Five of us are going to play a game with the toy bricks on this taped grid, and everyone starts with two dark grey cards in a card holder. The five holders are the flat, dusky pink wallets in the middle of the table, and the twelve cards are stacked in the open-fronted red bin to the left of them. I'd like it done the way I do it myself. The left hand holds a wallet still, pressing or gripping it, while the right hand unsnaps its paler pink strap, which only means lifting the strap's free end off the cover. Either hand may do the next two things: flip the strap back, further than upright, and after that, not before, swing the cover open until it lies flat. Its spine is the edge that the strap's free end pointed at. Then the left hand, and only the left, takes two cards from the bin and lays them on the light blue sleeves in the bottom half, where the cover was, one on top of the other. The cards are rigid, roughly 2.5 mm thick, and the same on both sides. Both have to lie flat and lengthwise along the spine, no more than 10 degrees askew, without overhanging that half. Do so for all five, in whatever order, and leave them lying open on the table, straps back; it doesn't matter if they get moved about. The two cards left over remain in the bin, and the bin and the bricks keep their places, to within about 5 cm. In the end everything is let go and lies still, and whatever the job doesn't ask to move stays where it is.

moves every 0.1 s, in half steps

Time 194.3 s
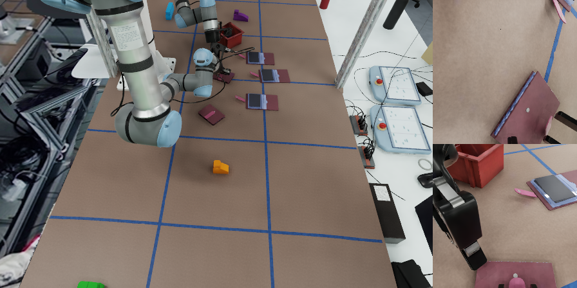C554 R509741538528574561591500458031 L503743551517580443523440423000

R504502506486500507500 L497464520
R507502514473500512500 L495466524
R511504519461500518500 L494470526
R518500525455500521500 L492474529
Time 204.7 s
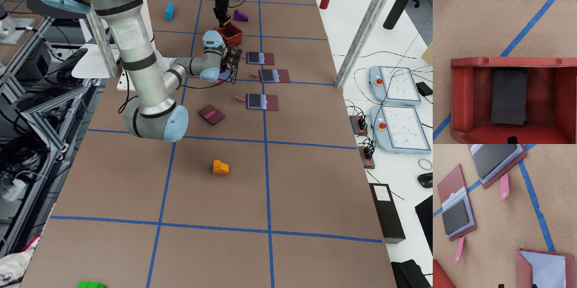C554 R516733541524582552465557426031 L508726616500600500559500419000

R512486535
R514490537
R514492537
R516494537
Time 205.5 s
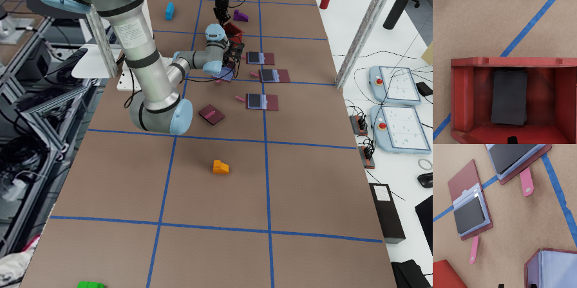C554 R519731550524582552465557426031 L508726616500600500559500419000

R516500535498502502500
R516502535
R516506535496502502500
R516508535494500502500
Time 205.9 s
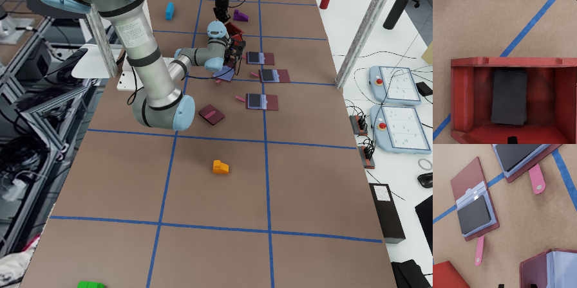C554 R520732555524583551465556425031 L508726616500600500559500419000

R516510535494500502500
R516510533494500502500
R516512533494500502500
R518514531494500504500
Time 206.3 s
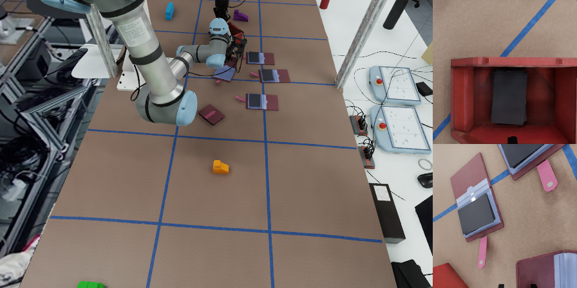C554 R522733559523584549464554424031 L508726616500600500559500419000

R516514527494500502500
R513514521494500502500
R511500513
R508488506
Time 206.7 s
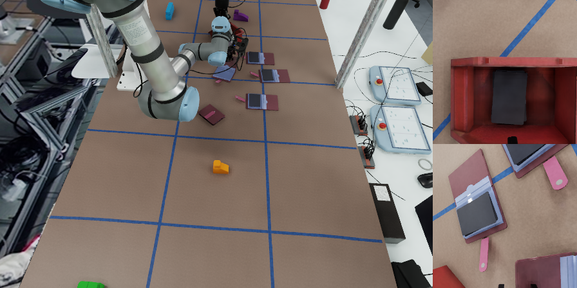C554 R523735561522585547464552423031 L508726616500600500559500419000

R506480502
R504472500500494500500
R504468500500488500500
R502468500500482500500
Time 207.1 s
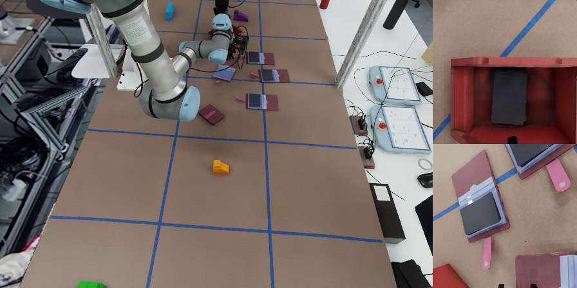C554 R523733561522586547465551422031 L508726616500600500559500419000

R502470500500480500500
R502472502500480500500
R504476502500482500500
R504478502500484500500
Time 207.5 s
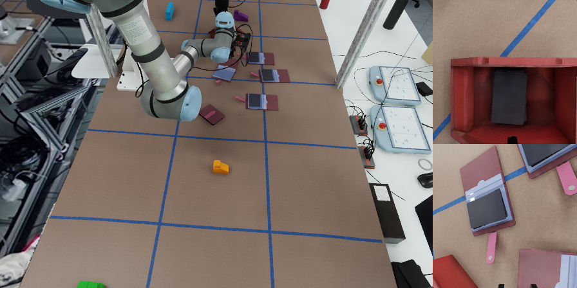C554 R523729561517586548472551419031 L508726616500600500559500419000

R504480502500486500500
R504480502500488500500
R502482502502490500500
R502482502502490500500
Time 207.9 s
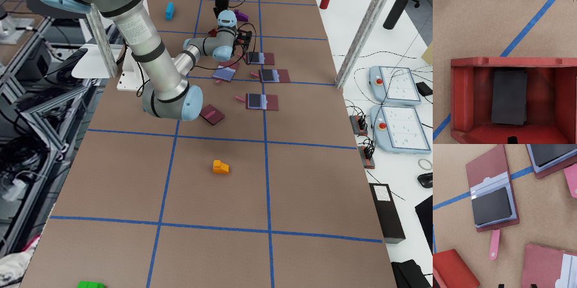C554 R523728561514586549476551417031 L508726616500600500559500419000

R502484502502492500500
R502484502502492500500
R504484502500492500500
R504486502500492500500
